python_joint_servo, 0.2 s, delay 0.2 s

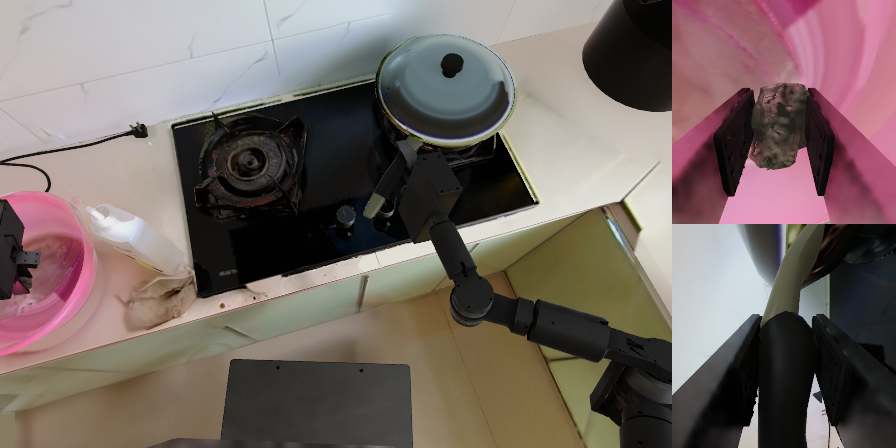R joints 141 -62 3 96 -33 -51 16, 572 -179 180, 94 31 -15, -19 9 -98, 24. L joints -129 -39 138 -103 -61 116 34, 320 561 86, -28 22 -94, -93 -31 20, 25. Camera 159 -76 832, 37 3 -93, 3 -100 -2
right.servo_j([2.468, -1.078, 0.053, 1.674, -0.585, -0.897, 0.275])
right.gripper.move(0.024)
left.servo_j([-2.258, -0.685, 2.407, -1.797, -1.069, 2.024, 0.595])
left.gripper.move(0.025)

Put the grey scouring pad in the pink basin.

right.gripper.move(0.000)
left.servo_j([-2.227, -0.648, 2.409, -1.790, -1.097, 2.009, 0.624])
left.gripper.move(0.000)
